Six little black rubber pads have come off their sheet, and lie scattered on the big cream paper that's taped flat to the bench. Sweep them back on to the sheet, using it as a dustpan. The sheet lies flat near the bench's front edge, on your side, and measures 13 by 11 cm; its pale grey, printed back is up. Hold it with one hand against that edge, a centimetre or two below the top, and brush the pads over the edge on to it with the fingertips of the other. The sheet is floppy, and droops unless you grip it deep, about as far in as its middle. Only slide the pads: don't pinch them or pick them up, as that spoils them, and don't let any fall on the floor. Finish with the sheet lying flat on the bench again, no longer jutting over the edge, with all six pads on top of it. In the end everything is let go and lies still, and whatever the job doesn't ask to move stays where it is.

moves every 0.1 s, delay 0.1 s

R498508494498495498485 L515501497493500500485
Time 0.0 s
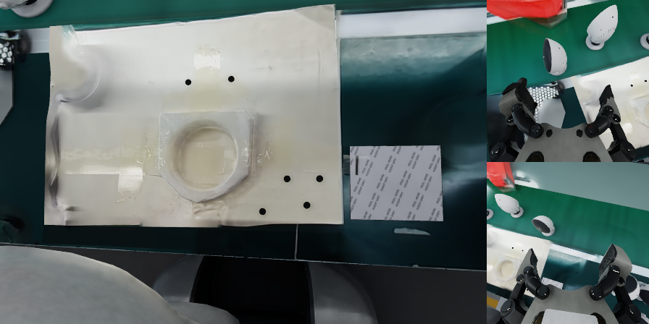C575 R536601326480556580597502523121e554614213 L366633331524560577596499471121e377624216

R496516489496489496485 L529503493487499501485
R496527482493484494475e524480480 L549500492482500501475
R496533479491481493484e531472478 L559501489477500501483e445486521
R498538476489480491476 L566499491476501501475e387459534
R497537476490479491484 L562507483472502505483e371425560
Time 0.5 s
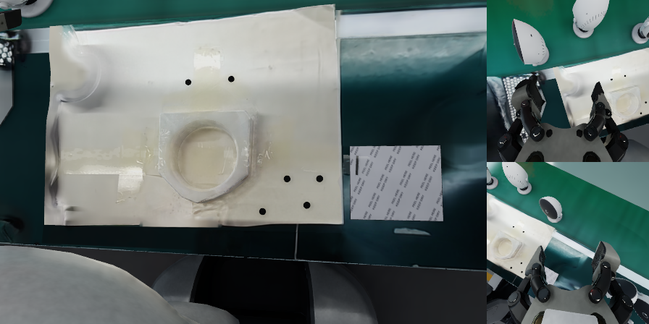C575 R532613317464567565586497551087e561607208 L388633327523580555596488476087e369618228

R495536476491479492476e525469492 L564514478468501506475e404408585
R495536476490479492484e527464495 L558516477467499508483e449407595
R497538475489479490475 L552523481471497508475e491435581
R496536476490479491483 L550528486477496506483e519462565
R494534477491479492476e517469511 L543537493490497503476
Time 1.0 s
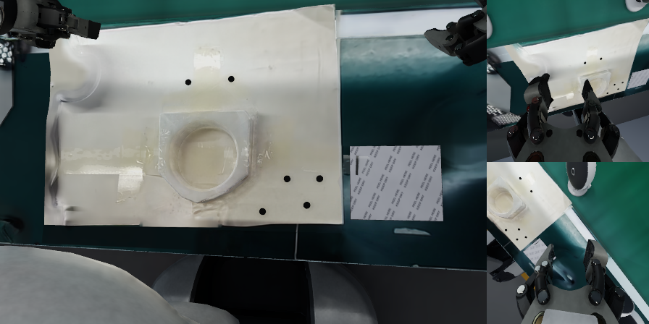C575 R528631305454581536559498581050e570595207 L418641318519597515597483484049e345596254

R495533477491479492484e517468515 L537543497500498500483
R498534476491478491476 L526550496506497498475
R497533478491479491483 L522553496509497497483
R494536478492480492478e498501520 L516549495508497498490e511528476
R491538478492480494486e504485525 L514542494507497498500
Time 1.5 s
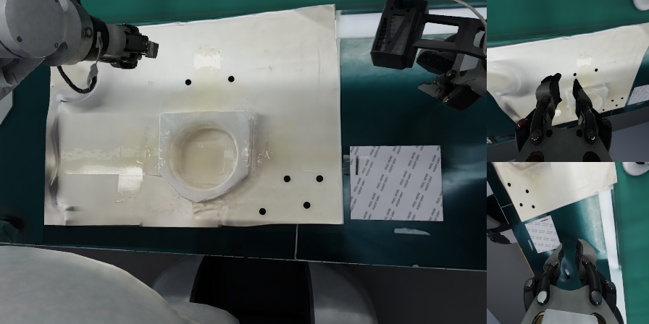C575 R524648293458590505525506597015e574586215 L432663318521594528597482487019e354603255

R493542479493484494493 L510530496505498498500
R499543482495487494500 L507523495503499499500
R498537486496491496500e500491518 L503511499
R500531490498495497500 L501504498e506508492
R498522494499497499500 Le506507493
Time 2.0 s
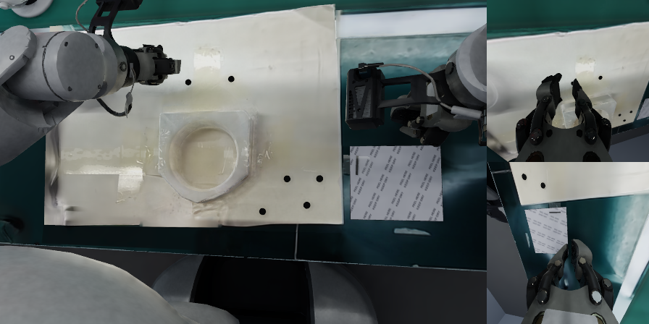C575 R522668285465593490506513599005e575582224 L434672318522592534597482487019e357609249

R496517492
R499509497
R499503499
hold
hold
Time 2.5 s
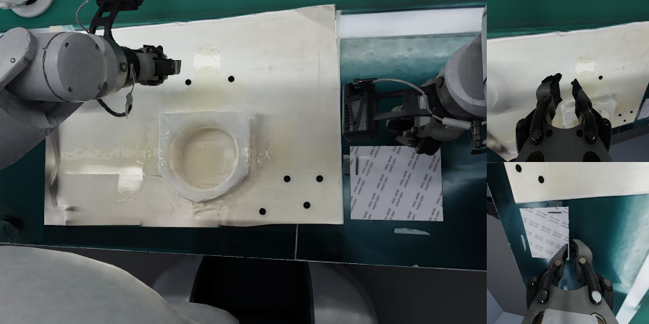C575 R521672284465593489504514599005e574584225 L435672317522592534597481488019e359611247

hold
R497507498 L502506500500501500500
R495513497 L502512500500502500500
R494517495 L501516500499502500500
R493517495 L501517499499502500500
R496512497 L501513499e507506494
R498508498e499497507 L500510498e506506493
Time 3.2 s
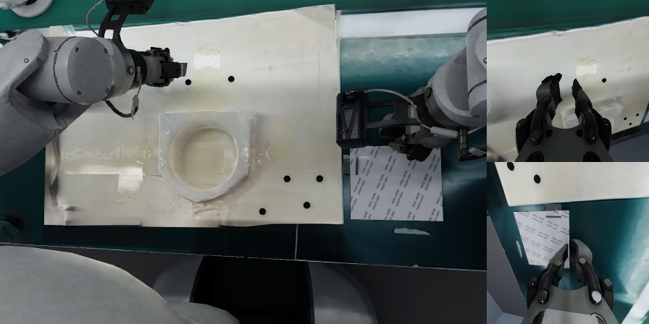C575 R518678282465593489504514599005e573587225 L436678318523592533597481484019e360612246

R500506500e501494508 L500506499
R503504501 L499505500
R503501502 L499504499
R503501502 L498504498
R503501502 L498504498
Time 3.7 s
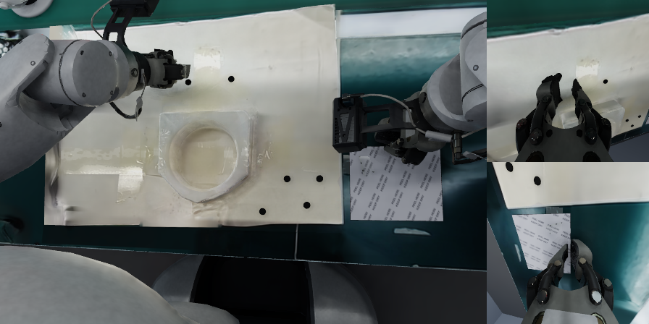C575 R518680282464593488504514599005e573586227 L436679318524591533597480484018e362613245

R503501502 L498504498
R503501502 L498504498
R503501501 L498504498
R502501501 L498504498
R502501500 L498504498
R502501500 L498504498
R502501500 L498504498
R502501498 L499503498
R502501495 L499502497
R501501490 L506502497
R501501485 L512502496
R499502479 L521502495
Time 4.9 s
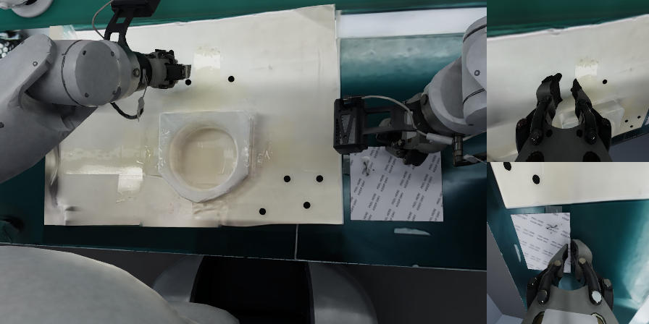C575 R518680280465593490505513599005e574584225 L439679318524591533597481485018e364614245

R498502475e506488494 L525502495
R497502472e506487493 L528502495e524508500
R498501470498498499500 L528502495e526509498
R498502473 L528502495
R498502476 L526502495
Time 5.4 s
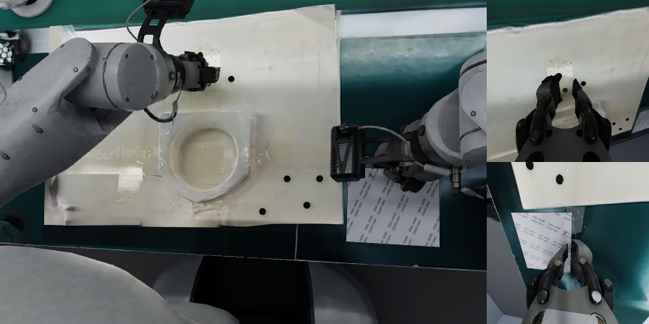C575 R517680271466593490505512599005e576580222 L452679316524591533597481485018e374617246

R498502481 L523502496
R498502484 L521502496
R499502489 L514502498e518505495
R499502491 L510502498e515505492
R499501492 L504503498
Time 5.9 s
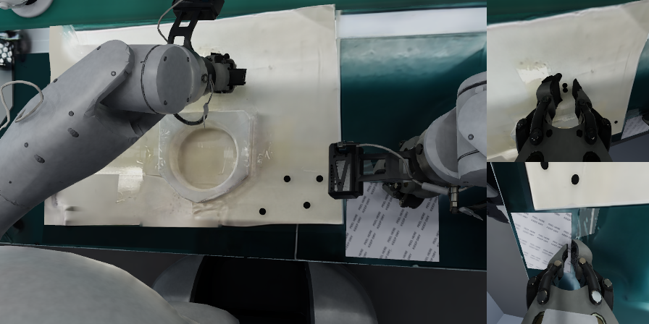C575 R516680267466593490505512599005e577578220 L461679314523591533597481484018e382618246

R499501493 L501502498
R500502493 L499502499
R500502494 L499502499
R500501494 L499502499
R500501494 L498502499
R500501495 L498502499
R499501495 L499502499
R500498498 L506502498
R500495501 L512502498500501500500
R502479502500499501500 L519502496500509500500
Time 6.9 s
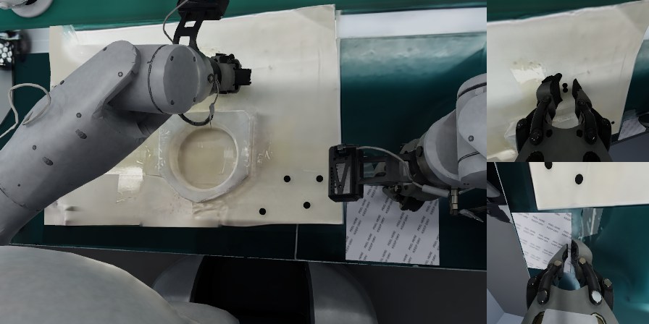C575 R516679266466593488504514599005e577578220 L463679314524591533597480485018e384619245

R500500500500500500500 L500500500500500500500
R500500500500500500500
R496499496 L503500500
R498495501 L502498500
R499498502 L501499501
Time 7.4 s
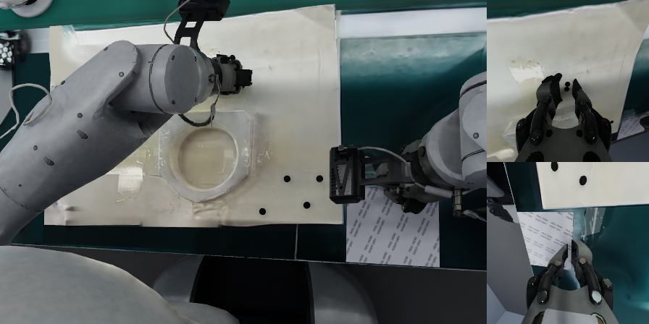C575 R516678265465593487504515599005e577577219 L462679314523592532597481485018e384619245

R499498502 L501499501
R499498502
R500489502 L507499501501503500500
R501480502 L512500501501504501500
R505470498506497503500 L518500498500510501500
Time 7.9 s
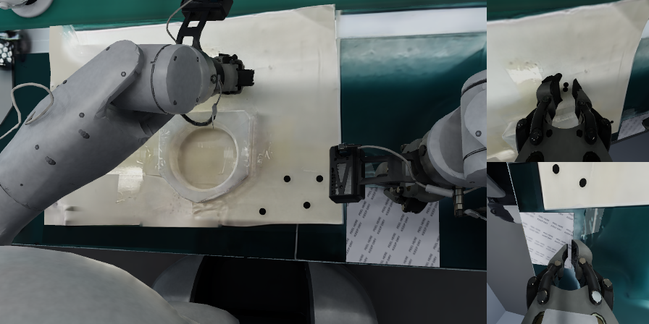C575 R516672265464593488503514599005e578571216 L466679314525592532596481480018e386618247

R508465494511494505500 L521500497500515500500
R514472487515491507535 L521500494500522500500e507496508
R514481485519489509535 L521500492500528500500e506494511
R516487479518489509524 L519500490500529500500
R515488477517489509506 L518500490500528501500
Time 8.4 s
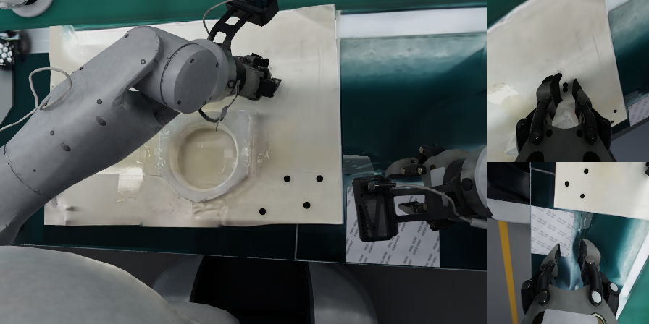C575 R520661262452587508486483598039e580555206 L476679309536591520580481444018e389615251

R514489478517489508500 L517500486500529501500
R513490478517489508500 L516500484500529500500
R511492477518489509500 L513501483500529500500
R511495476518489509500 L511500482500529501500
R509497474517489509500 L508500480501527501500
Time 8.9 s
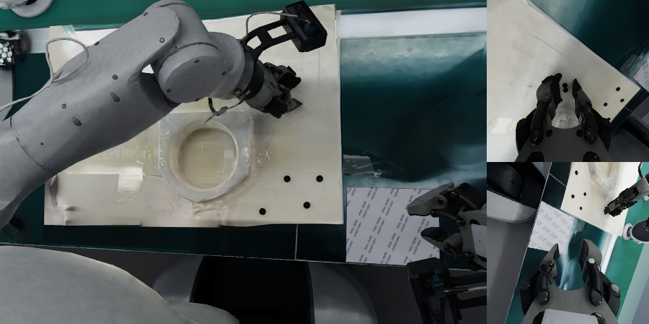C575 R524655253434571525473447580040e578542200 L484679300541591498540481410018e392611258

R508498475517489509500 L507501480501526501500
R506501474517489510500 L505501480500520501500
R503503473517488510500 L504500481500514501500
R501505471518488510500 L503500484500507500500
R500506471518488510500 L503500487500503500500
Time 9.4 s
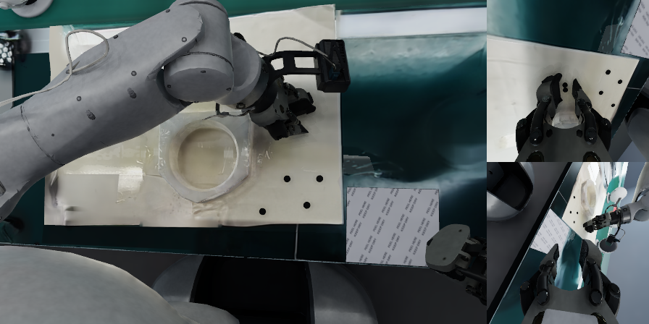C575 R525653241418548531471418549040e579546201 L486679291538592487510482402018e395608261

R498507470517488510500 L501496494
R496507472515487508500 L498492500
R498506482510493506500 L498494502
R499502490514493507500e489537443 L509482497
R498502487518492509500e477554421 L518470490500501500500
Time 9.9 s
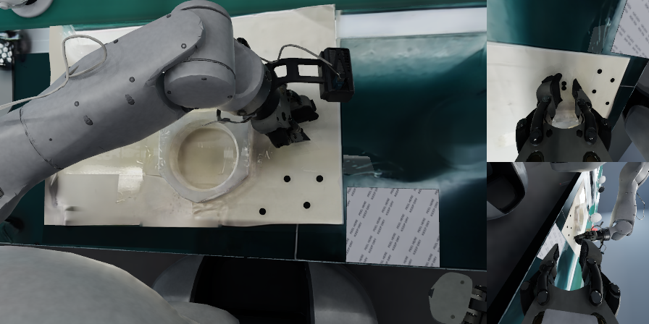C575 R526655230410534525473408529040e579557197 L487676288536592486510481402018e397608261

R494504486518492510500e472560422 L536474478502506499489
R487506488518492512500e469566429 L545489470503508499489
R481507494515494512500e471563444 L547500462503510501494
R479507501512496510500e475553461 L546502462503510501500e541487498
R484505508508499506500e482536477 L539507470502506501500e535487498
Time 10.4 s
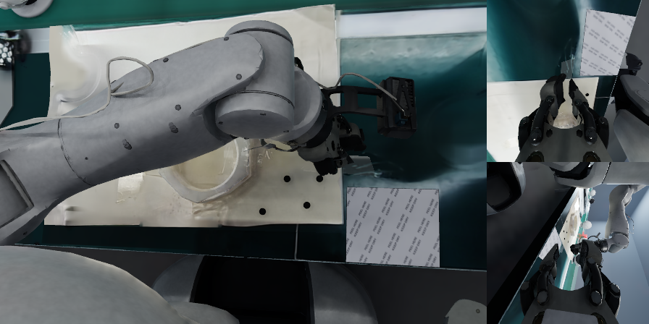C575 R526656224405523521479403512040e573567180 L507670273535592485497485401005e409606259

R494501509504501502500 L529511480502504501500
R500500502 L517512489
L512509492
L505506496
Re497503496 L501502498
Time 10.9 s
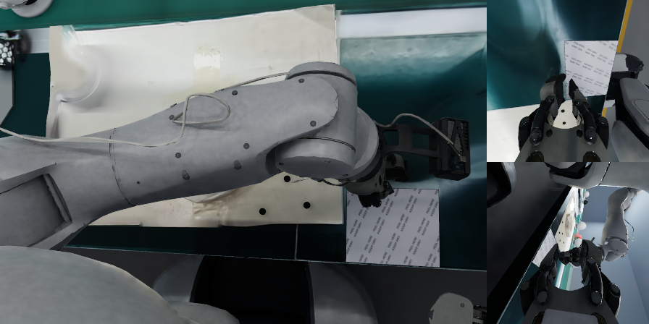C575 R524656226405521522481402509040e569574175 L517674266534593485493487401005e419602257

Re497503496
hold
hold
hold
R501511502499500499500 L499505500500499501500
R501522503499499498500 L499510501
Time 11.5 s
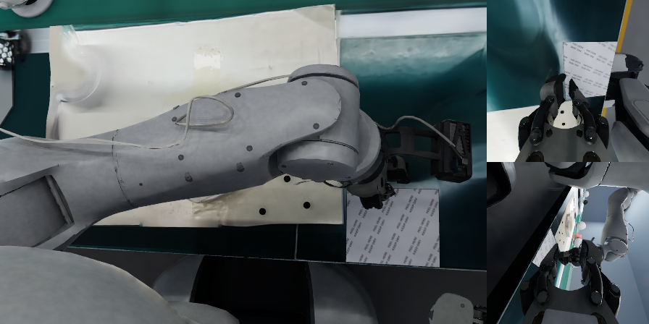C575 R524657226405521522480402509040e568578175 L516674266534593485494487401005e420602257

R500535506500499497500 L499512500499498500500
R499542508500499496500 L499511500
R499539509500500497500 L499509500
R499534509500500498500 L499508500
R498525506 L501505499
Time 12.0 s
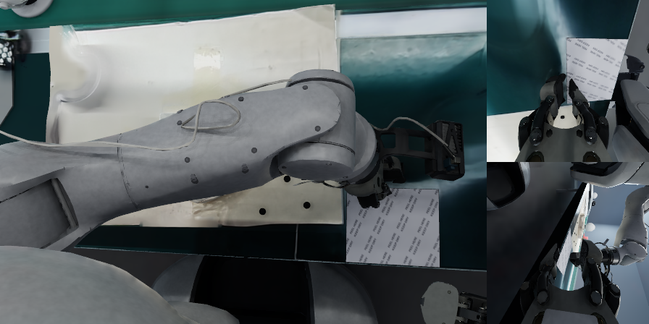C575 R525676227406528520474404511040e565589179 L516679267534593485496486401005e420603256

R498517506501500499500 L501503499
R498508503 L500502499
R499502501
R499500500 Le501497503
Le501497503
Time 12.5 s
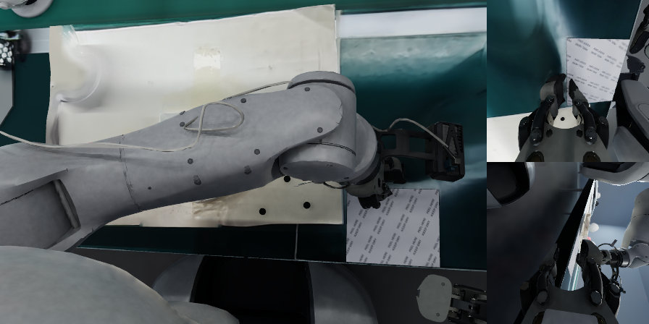C575 R525680229406529520473404510040e563595181 L516680266534593485496486401005e421603255

L499502500
L499502500
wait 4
R499502506 L499501497
R498503512499499501500 L499501493
R498503512 L500502487
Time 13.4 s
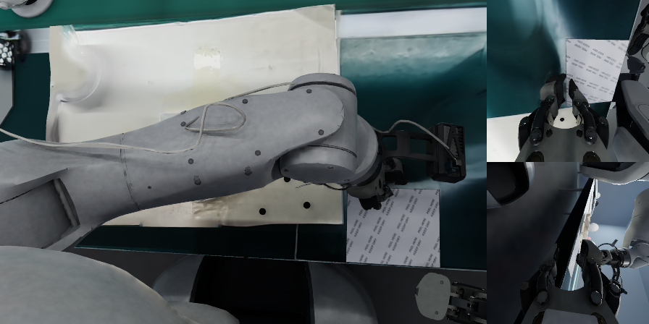C575 R524681231406528519474404510040e563596182 L517680265534593486496486401005e420603255

R499502511500499501500 L500502484
R499501505e504500509 L501502478
R500500503e506497508 L502502474
L503502472
L502502472500502501500
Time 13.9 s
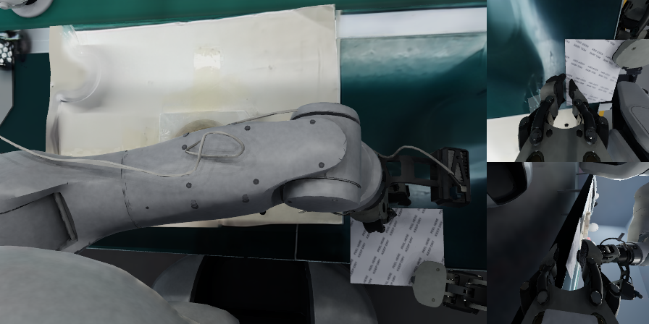C575 R524681233405527518475404510040e563597185 L518680256534593486496487401005e420605253

L501502475
L502502476
L501502481
L501502485
L500502491
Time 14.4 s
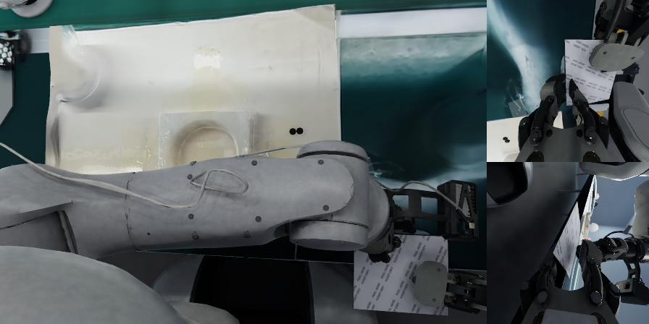C575 R524681233405527518474404510040e564597186 L519680249534593486495487401005e420607251

L499502494
L499502495
L499502496
L499502496
L499502496
L499502496
L499502497
R494498500500500502491 L499502497
R488495499500500504491 L499502497
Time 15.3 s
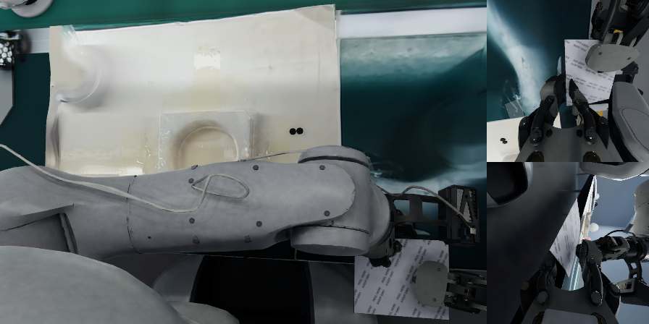C575 R524681233405527518475404510037e564597185 L519680248534593486495487401005e420607250

R485494499500500505488 L499502497
R486495498500499505493 L499501497
R490497498500499503493 L499501497
R493498500500500502500 L499502497
R495499499500500501475e503498503 L499502497
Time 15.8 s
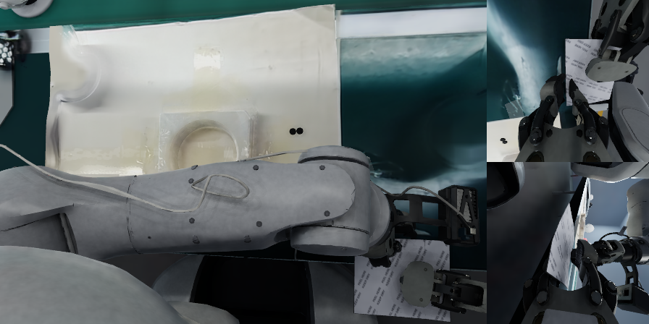C575 R518679234404521518481402509018e563598185 L519680248534593486495487401005e420607250

R497499498499500501477e503497503 L499501497
R499499499499499500488 L499502497
L498502497
L498502497
L498502497
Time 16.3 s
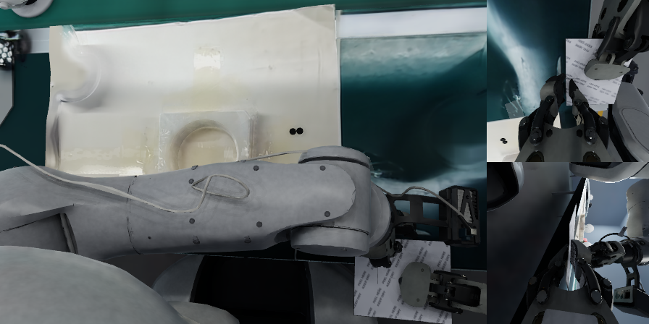C575 R518678233404521518481402510002e564597186 L519680248534593486495487401005e420607251

L498490499
L498478500
R492500497501501501499 L489476522498500499513
R484499493502501501499 L478481543498501498513
R472498485503500502499 L467492561498500500509
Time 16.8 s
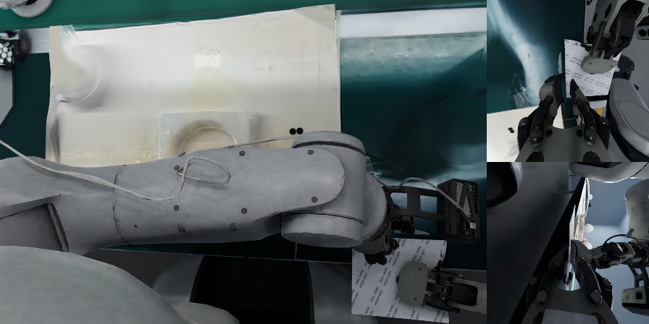C575 R515678233404520519482402509002e563597184 L514673255533593483493485401016e415606255

R466497482503500503499 L466495562
R463496481503500503499 L465498565498499499500
R463496482504500503499 L464499565
R464497484504500503499e476509475 L473501538499503499500
R464498485504500504499e471511475 L483503509499509500500
